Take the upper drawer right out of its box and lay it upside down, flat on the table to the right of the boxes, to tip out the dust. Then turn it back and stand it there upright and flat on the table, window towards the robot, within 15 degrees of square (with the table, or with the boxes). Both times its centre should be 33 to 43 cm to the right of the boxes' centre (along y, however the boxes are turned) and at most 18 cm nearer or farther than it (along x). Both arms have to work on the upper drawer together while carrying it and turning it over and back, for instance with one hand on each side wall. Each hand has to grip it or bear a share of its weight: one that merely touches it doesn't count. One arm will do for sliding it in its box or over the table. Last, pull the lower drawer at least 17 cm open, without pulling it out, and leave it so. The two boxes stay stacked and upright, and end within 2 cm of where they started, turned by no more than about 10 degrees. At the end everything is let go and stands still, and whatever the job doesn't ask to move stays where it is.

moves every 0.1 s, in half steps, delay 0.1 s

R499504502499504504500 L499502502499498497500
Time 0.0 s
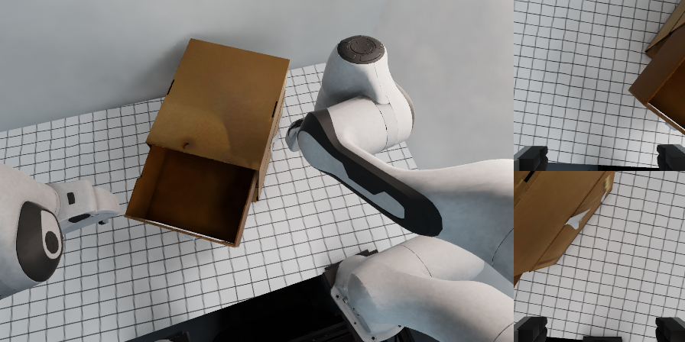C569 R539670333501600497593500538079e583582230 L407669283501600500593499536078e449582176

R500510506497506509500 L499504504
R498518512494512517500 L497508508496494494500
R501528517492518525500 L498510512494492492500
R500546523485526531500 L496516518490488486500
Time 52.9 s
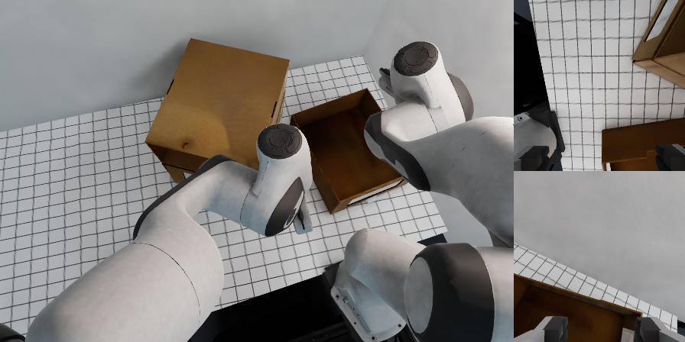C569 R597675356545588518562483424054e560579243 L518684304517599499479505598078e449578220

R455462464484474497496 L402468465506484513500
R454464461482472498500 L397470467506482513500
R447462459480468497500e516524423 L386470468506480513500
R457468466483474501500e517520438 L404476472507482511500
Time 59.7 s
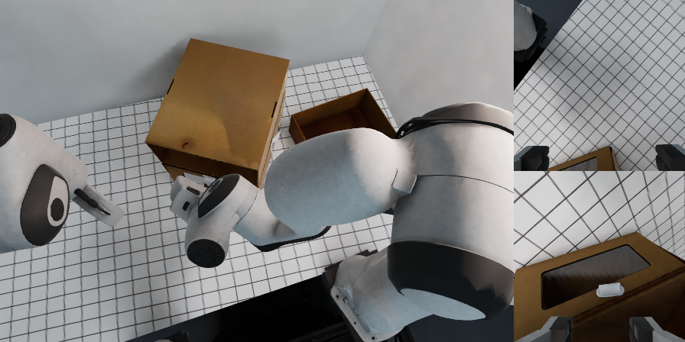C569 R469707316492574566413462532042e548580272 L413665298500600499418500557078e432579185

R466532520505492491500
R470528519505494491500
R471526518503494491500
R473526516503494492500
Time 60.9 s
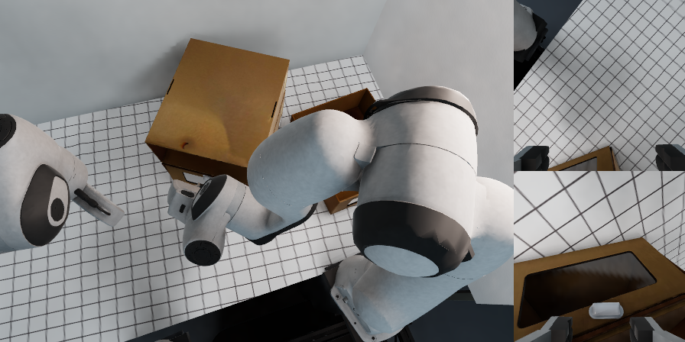C569 R465713319491572569409466525042e542585281 L413665298500600499418500557078e432579185

R485508506
R493506502
hold
hold
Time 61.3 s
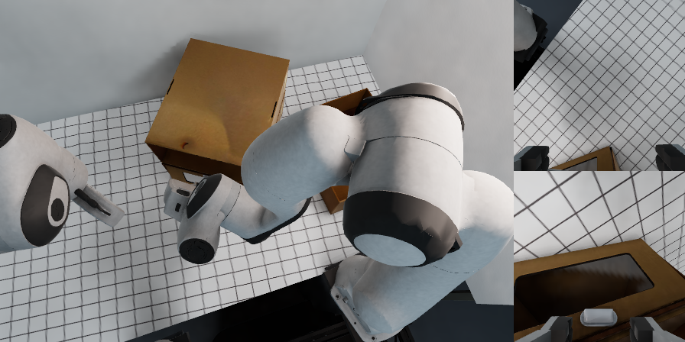C569 R463714320492573568409468524042e540586283 L413665298500600499418500557078e432579185

R503494499
R503494499
R504494499
R504494499
R504494499
R504494499
R504494499
R504494499
R504494499
R504494499
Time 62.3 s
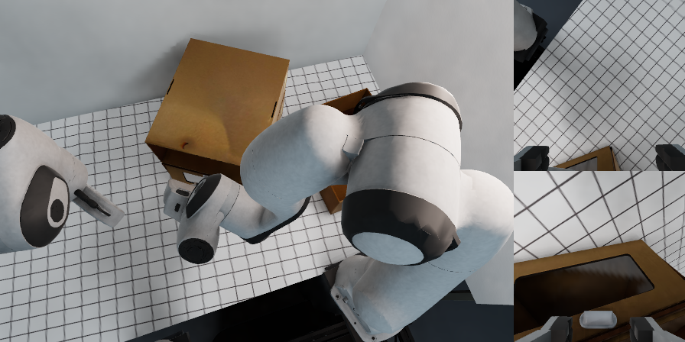C569 R463714320492572568409467524042e540586283 L413665298500600499418500557078e432579184

R504496499
R505498498
R505502498
R506502496
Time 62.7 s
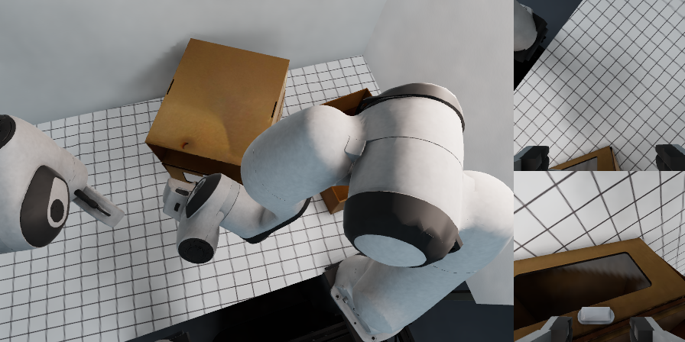C569 R463713321492572569409467524042e541586283 L413665298500600499418500557078e432579184

R505502498
hold
hold
hold
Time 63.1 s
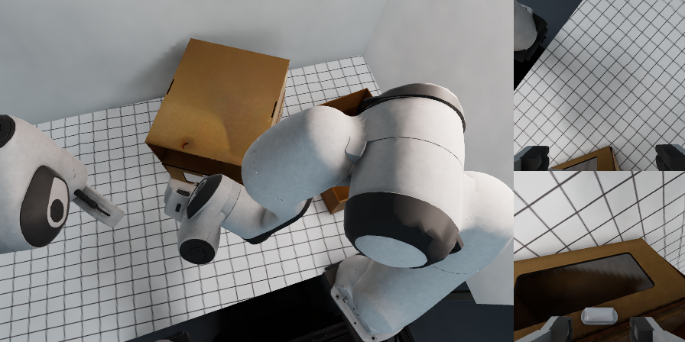C569 R464714320493572569409467524042e541586283 L413665297500600499418500557078e432579184

hold
R498512512
R497522520
R495526521
R490532522
R486538523
R482540521
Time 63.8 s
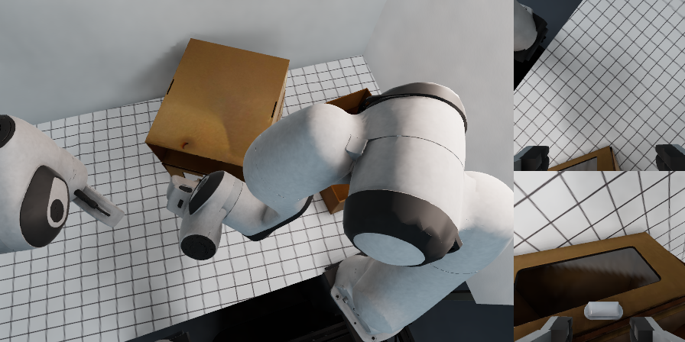C569 R466714323494572569409468525042e541586283 L413665298500600499418500557078e432579184

R479538518
R475538519
R475536519
R474536521
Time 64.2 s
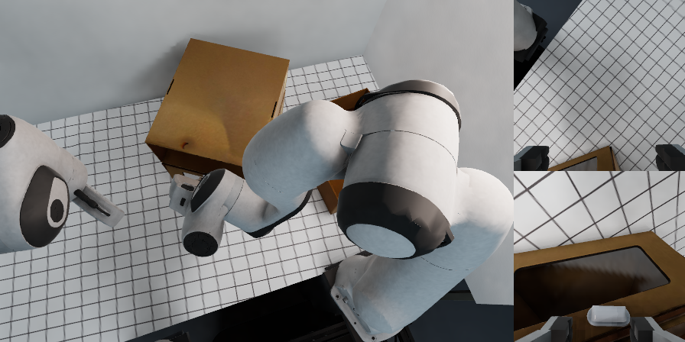C569 R466717325494572569408469524042e540587285 L413665298500600500418500557078e432579184

R475536519
R475536517
R476532515498500506500
R477528511498500506500
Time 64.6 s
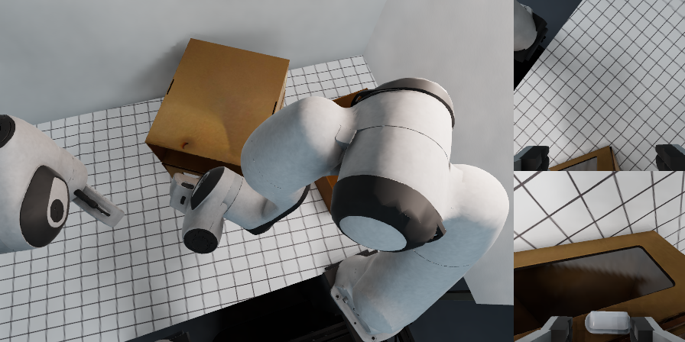C569 R466718326494572569408470524042e539588287 L413665298500600500418500557078e432579184

R475524511500500506500
R476524509500500506500
R478522509500500506500
R478524509500500506500
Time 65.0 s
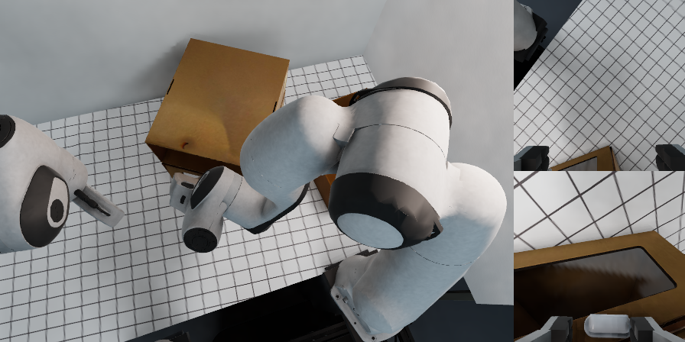C569 R465718327494572569408469524042e538589288 L413665298500600500418500557078e432579184

R481524506
R487520506
R494514504
R499506502
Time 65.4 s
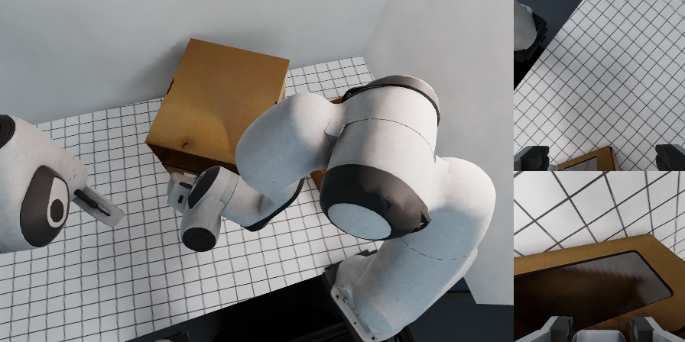C569 R463722327492572569409467524042e536591290 L413665298500600500418500557078e432579184

hold
R504492499
R504492499
R504492499
R504492499
R504492499
R504492499
R504492499
R503492497
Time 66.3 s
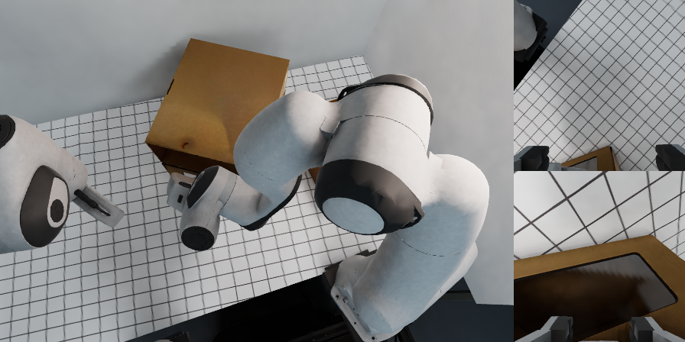C569 R462722328493572569409467525042e536591291 L413665298500600500418500557078e432579184

R503494497
R506496496
R506500496
R506500496
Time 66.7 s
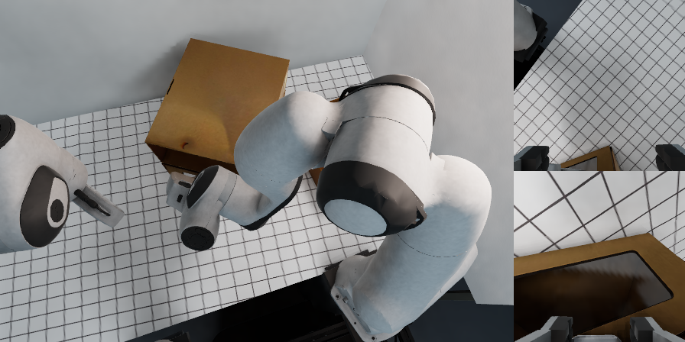C569 R462721328492572569409467524042e536591291 L413665298500600500418500557078e432579184

R503500497
hold
hold
R503500503
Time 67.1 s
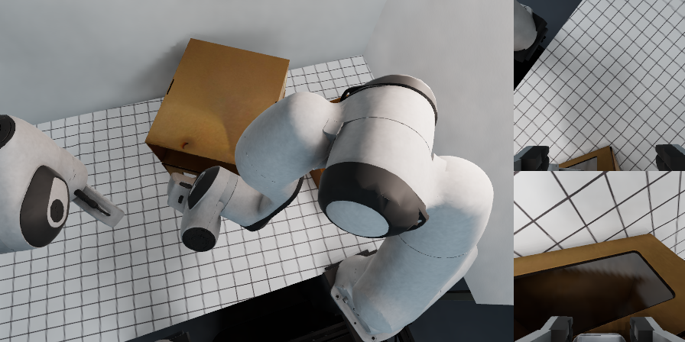C569 R463721328492572569409467524042e536591291 L413665298500600500418500557078e432579184

R505498504
R505498504
R503498503
R502500501498498499494
R500500500498498499494
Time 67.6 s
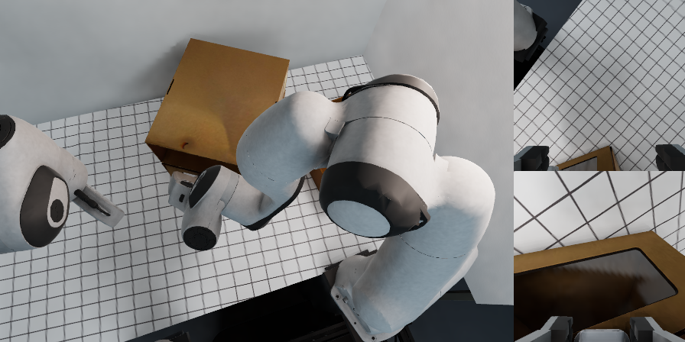C569 R464721328493572569409467525041e537590291 L413665298500600500418500557078e432579184

R498500499498498499489
R498500499498498499489
R498500499500498500494
R500500500500498500494
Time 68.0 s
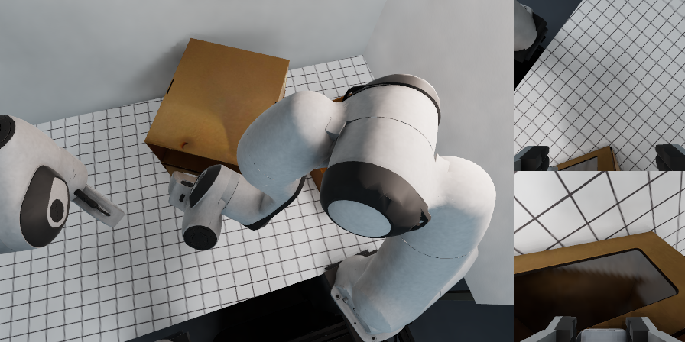C569 R464721328492572569409467525036e537590291 L413665298500600500418500557078e432579184

R494502487501498498494
R488502473501498498504
R479502444
R473502417498498499500
R474502421
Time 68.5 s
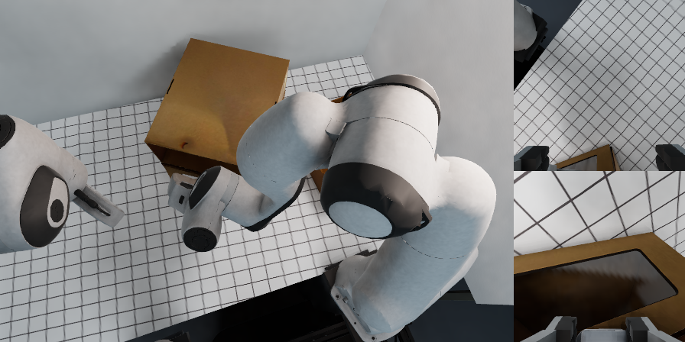C569 R463721324492573568409467524036e537590290 L413665298500600500418500557078e432579184

R471502412493498502500
R472502408489496502500
R473502417486496504500
R472502410482496504500
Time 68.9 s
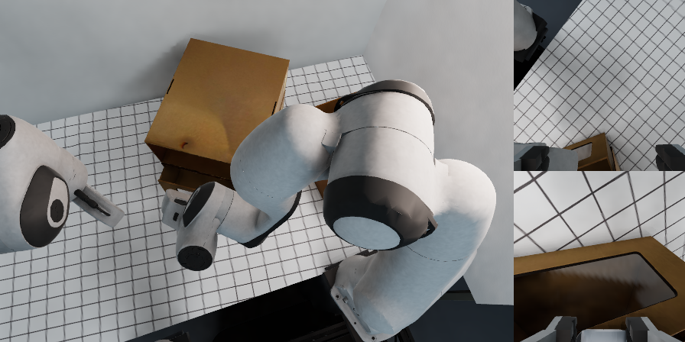C569 R459721312489576564408467523036e536589287 L413665298500600500418500557078e432579184

R472502404477496505500
R475502411479496506504
R475502407477496505500
R475502411478496503500
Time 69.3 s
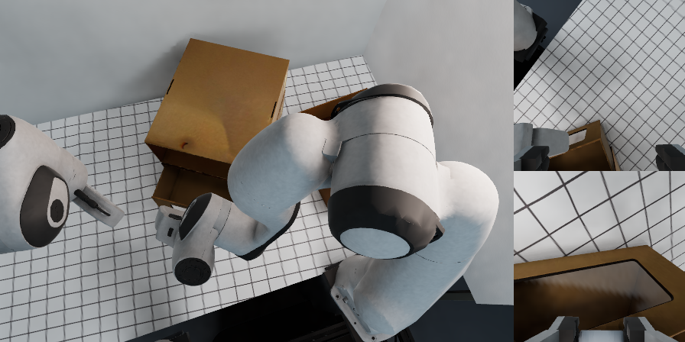C569 R456721300484581556408467522032e536589285 L413665298500600500418500557078e432579184

R476502416478498503500
R483502437485500501500
R485504446487500500500
R486504453489502501500
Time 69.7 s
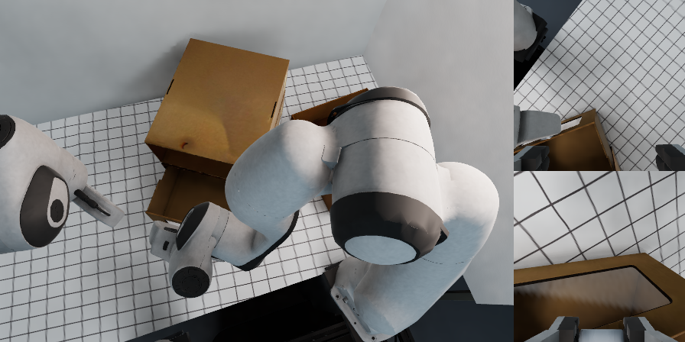C569 R453721291481585549408466522032e535588284 L413665298500600500418500557078e432579184

R486504453489502501500
R486504455492502499500
R486504459492502499500
R487504464494504498500
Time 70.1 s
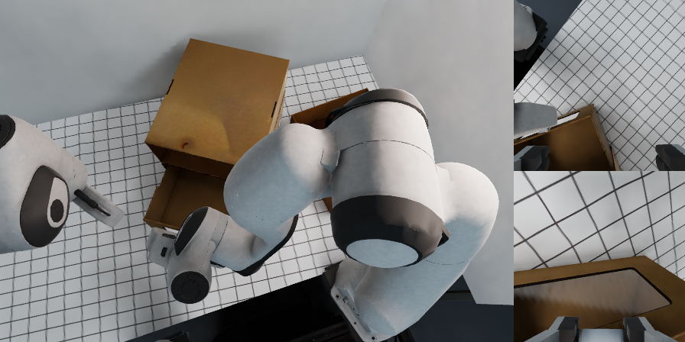C569 R453721286479587546408466522032e535588283 L413665298500600500418500557078e432579184

R486504466496504499500
R486504466
R486504466
R486506472
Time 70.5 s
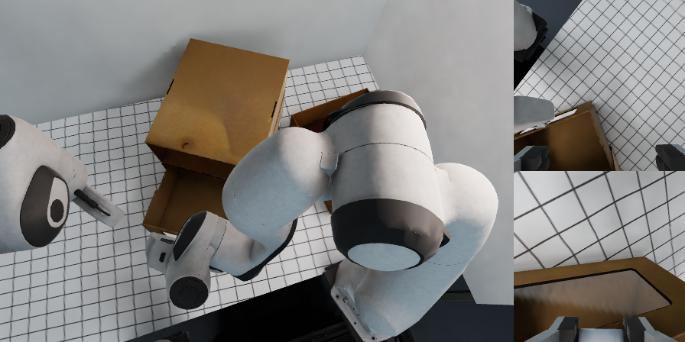C569 R452720283479587544408467522032e534588282 L413665298500600500418500557078e432579184

R489506477
R489506483498506499500
R490506486498506499500
R490506486498506499500
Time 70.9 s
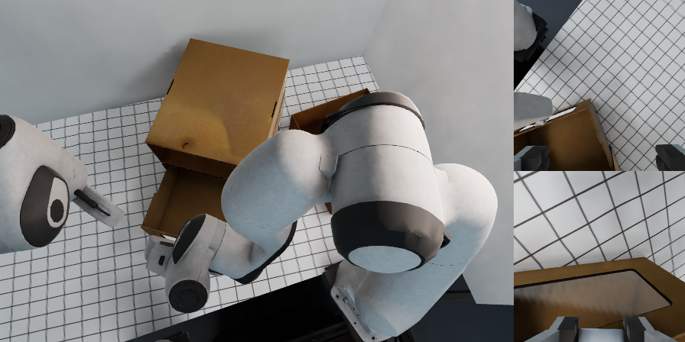C569 R452720282479587544408467522032e534588282 L413665298500600500418500557078e432579184

R490506486498506499500
R489506488498506499500
R490506492498506499500
R492506497498506499500
R495506502
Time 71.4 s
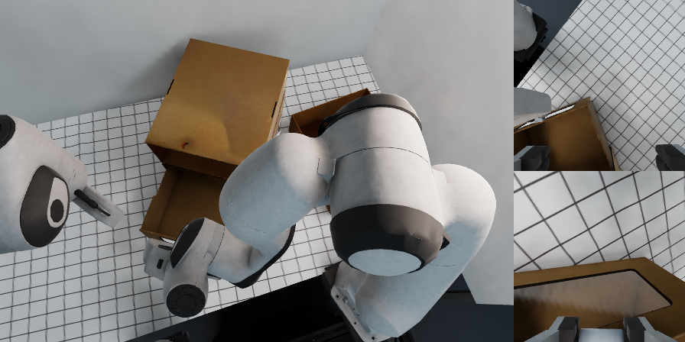C569 R451721280480588544408467523032e534589281 L413665298500600500418500557078e432579184

R496504505
R499504504
R499504504
R501504503
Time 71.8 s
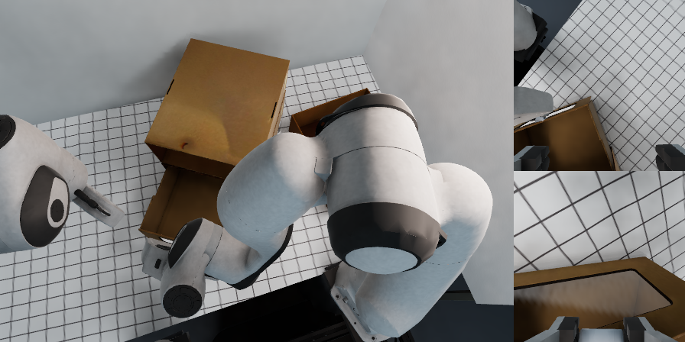C569 R450721280480588544409467524032e533589282 L413665298500600499418500557078e432579184

R501504503
R498504499500500500520
R495502496500500500520
R493494489501500498516
R493484485
R492458480
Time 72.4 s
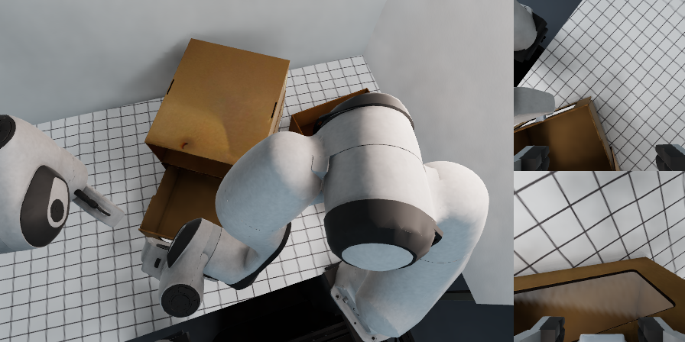C569 R450721279482588543410468528053e532589282 L413665298500600499418500557078e432579184

R492438480504492499500
R496420488506490500500
R503404499509490499500
R508408507509490499500
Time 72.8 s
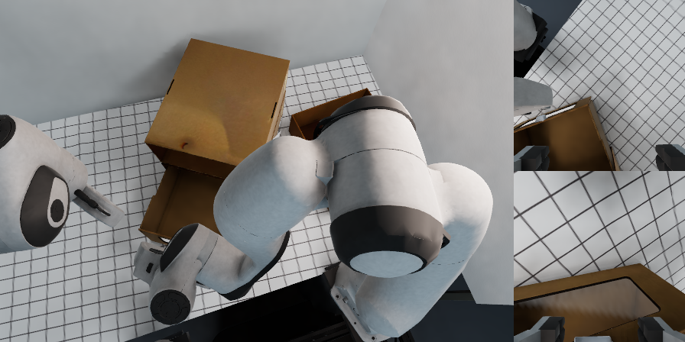C569 R447715275483589541410469530053e534588279 L413665298500600499418500557078e432579184

R515420511511488499500
R521444512509488499500
R527466509507488498500
R527480507505490498500
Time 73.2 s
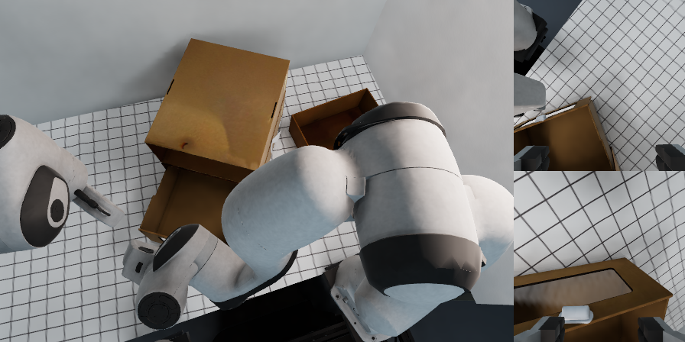C569 R446707276482588543410468529053e539584275 L413665298500600499418500557078e432579184

R525486506504490499500
R523486506504490499500
R521486505504490499500
R519484506506490500500
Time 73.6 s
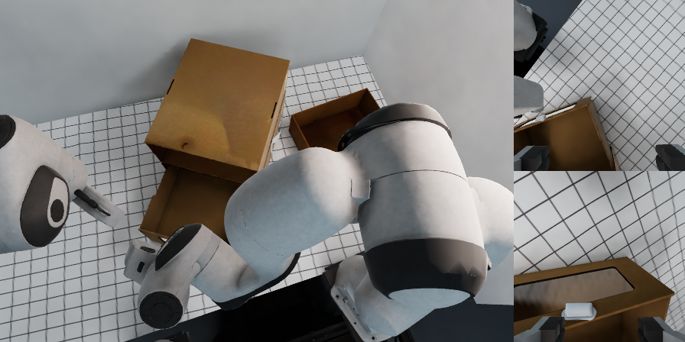C569 R447708276482589542409468528053e540583273 L413665298500600499418500557078e432579184

R513482506506494500500
R505482504506496502500
R499486502
R498494499
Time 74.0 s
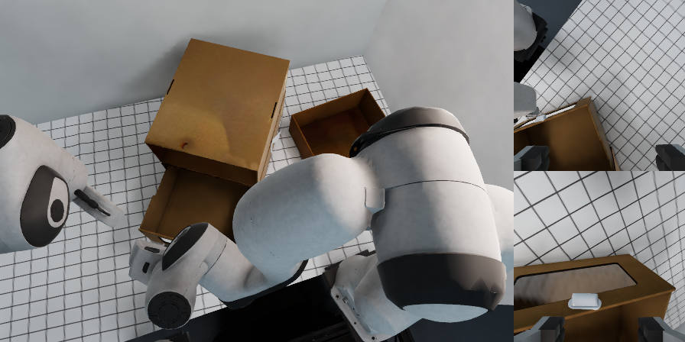C569 R449705276480587544409467524053e542582271 L413665298500600499418500557078e432579184

hold
R496504499
R496506499
R496506499
R496506499
R496506499
R496506499
R496506499
R496506499
R496504499
R496504501
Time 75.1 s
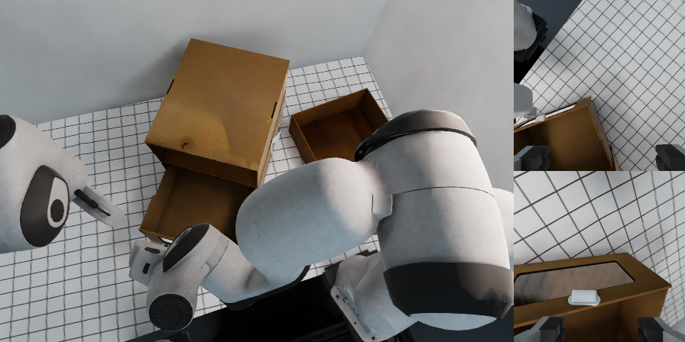C569 R450705276480587545409467524053e543582270 L413665298500600499418500557078e432579184

R496502501
R493500502
R493498502
R495498502
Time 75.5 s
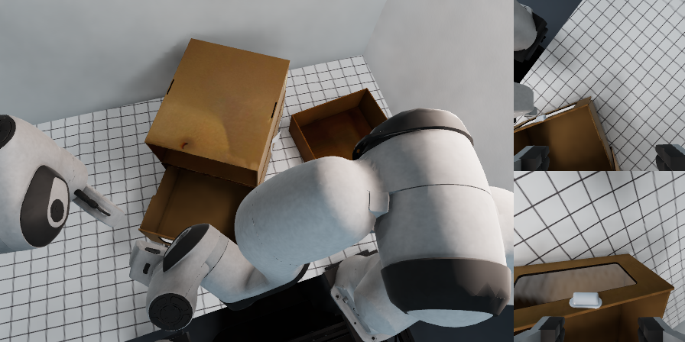C569 R449706276481588544409468524053e543582271 L413665298500600499418500557078e432579184

R497498503
hold
hold
hold
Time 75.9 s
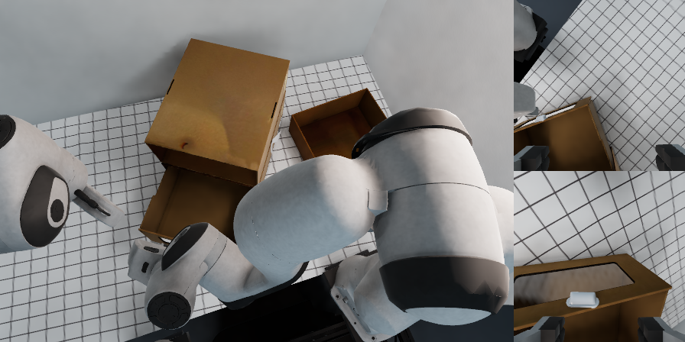C569 R449705277480588544409467525053e543582271 L413665298500600499418500557078e432579184

hold
hold
hold
hold
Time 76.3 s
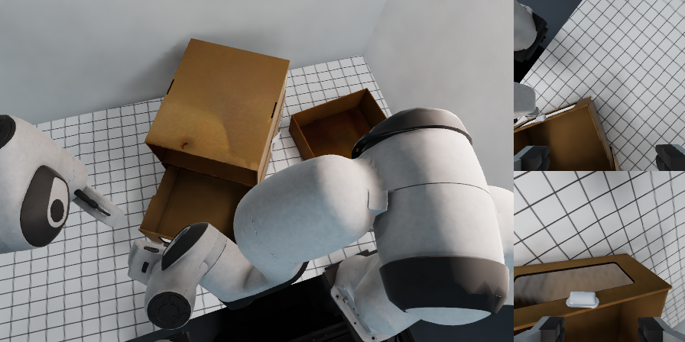C569 R449705277480588544409467525053e543582271 L413665298500600499418500557078e432579184

hold
hold
hold
hold
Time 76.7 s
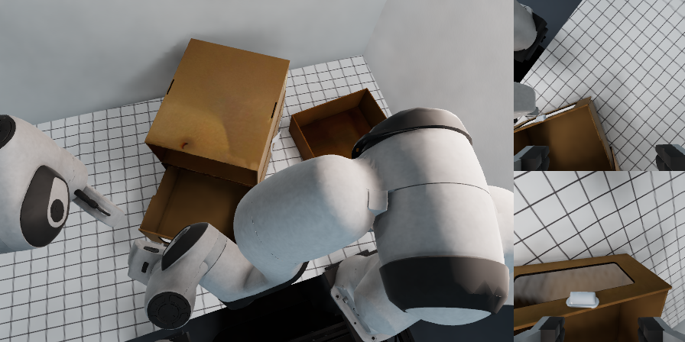C569 R449705277480588544409467524053e543582271 L413665298500600499418500557078e432579184

hold
hold
hold
hold
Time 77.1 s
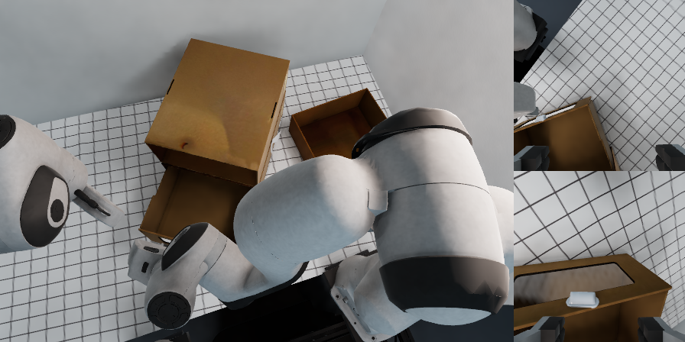C569 R449705277480588544409467524053e543582271 L413665298500600499418500557078e432579184

done
